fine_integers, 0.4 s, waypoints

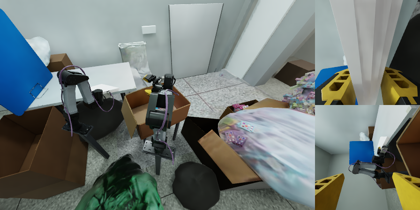R 315 -130 252, 22 97 -9, -2 -9 -100, 93. L 346 353 40, 75 62 -22, -17 -13 -98, 37. Camera -260 -366 715, 66 17 -74, 26 -97 1
31467,-13016,25168,-16535,1815,-1731,9266,34563,35277,4026,-16583,7869,-6190,3728

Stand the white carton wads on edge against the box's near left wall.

31420,-13005,25213,-16594,1845,-1763,9300,34170,35556,4150,-16625,7937,-5966,1975
